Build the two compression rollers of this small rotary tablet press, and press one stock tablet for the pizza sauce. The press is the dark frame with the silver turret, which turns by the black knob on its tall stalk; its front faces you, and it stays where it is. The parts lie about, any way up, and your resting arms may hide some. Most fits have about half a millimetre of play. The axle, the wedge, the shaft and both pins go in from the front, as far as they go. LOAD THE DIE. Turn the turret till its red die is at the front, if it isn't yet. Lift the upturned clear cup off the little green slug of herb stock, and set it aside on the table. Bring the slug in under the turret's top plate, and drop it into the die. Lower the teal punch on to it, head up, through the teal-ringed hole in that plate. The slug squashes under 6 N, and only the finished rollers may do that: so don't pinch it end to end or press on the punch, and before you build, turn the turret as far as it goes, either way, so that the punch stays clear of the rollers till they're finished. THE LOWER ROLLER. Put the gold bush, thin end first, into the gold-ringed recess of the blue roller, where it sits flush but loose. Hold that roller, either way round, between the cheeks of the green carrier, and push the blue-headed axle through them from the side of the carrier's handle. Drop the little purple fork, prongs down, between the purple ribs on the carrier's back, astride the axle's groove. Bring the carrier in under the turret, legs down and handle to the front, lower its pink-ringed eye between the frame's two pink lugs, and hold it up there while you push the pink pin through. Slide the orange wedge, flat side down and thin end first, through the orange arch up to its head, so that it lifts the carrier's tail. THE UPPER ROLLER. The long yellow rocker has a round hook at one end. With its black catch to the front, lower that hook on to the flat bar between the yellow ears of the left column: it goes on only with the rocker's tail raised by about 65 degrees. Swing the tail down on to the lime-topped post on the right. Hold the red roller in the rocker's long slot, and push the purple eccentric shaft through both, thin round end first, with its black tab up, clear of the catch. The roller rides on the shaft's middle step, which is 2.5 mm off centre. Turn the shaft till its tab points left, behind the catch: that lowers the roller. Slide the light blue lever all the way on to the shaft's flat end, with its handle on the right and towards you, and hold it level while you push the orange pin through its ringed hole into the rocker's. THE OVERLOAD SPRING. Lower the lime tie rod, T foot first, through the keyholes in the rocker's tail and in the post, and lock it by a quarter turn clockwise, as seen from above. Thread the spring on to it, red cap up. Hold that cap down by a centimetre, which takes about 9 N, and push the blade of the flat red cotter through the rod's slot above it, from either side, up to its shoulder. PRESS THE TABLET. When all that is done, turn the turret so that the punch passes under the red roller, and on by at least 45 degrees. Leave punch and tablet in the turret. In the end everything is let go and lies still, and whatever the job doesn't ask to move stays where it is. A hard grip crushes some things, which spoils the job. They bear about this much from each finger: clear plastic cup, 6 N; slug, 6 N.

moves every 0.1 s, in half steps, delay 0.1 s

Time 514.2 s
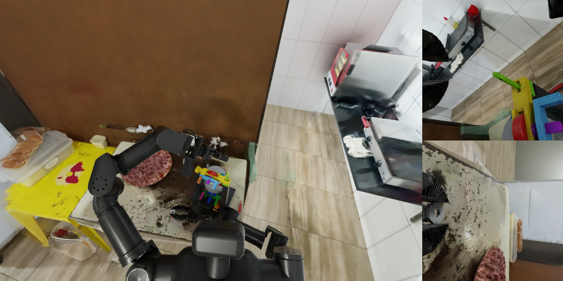C548 R449786373406526522523500597027e581750314 L525690398574564523444540572025e417655339

R498462501
R500464502
R507466497499500504490
R512468494497498505490
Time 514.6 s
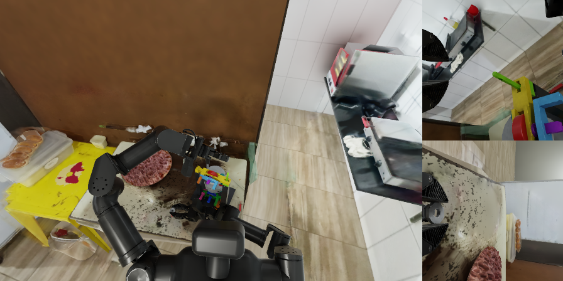C548 R450780373406526522522501597027e583749315 L525690398574564523444540572025e417655339

R514470493494498507490
R512470493494498507490
R512472491495498505490
R514472491495498505490
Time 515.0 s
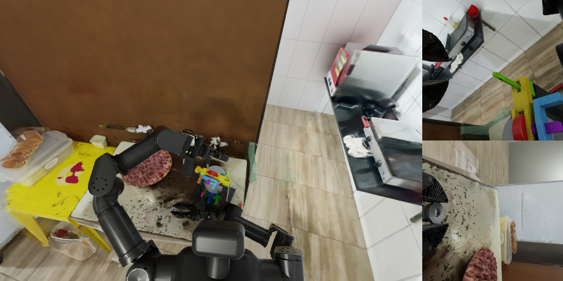C548 R452774371405523520521505598027e586748314 L525690398574564523444540572025e417655339

R512474493497498505490
R514478491496498507490
R517478488492496508490
R519478488492496508490
